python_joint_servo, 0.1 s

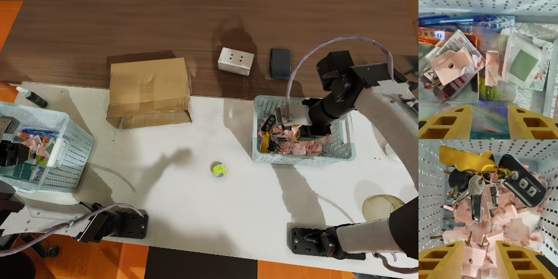R joints 12 98 79 -70 -15 -86, 296 -204 122, -5 26 -96, 99 13 -2, 26. L joints 65 100 75 -60 16 68, 180 599 99, 27 -2 -96, -5 -100 1, 28. Camera 53 0 719, 31 6 -95, 8 -100 -4
right.servo_j([0.202, 1.717, 1.374, -1.225, -0.263, -1.495])
right.gripper.move(0.026)
left.servo_j([1.136, 1.749, 1.313, -1.044, 0.271, 1.178])
left.gripper.move(0.028)

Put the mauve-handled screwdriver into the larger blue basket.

right.servo_j([0.211, 1.694, 1.303, -1.188, -0.266, -1.474])
right.gripper.move(0.025)
left.servo_j([1.133, 1.764, 1.305, -1.028, 0.285, 1.191])
left.gripper.move(0.029)
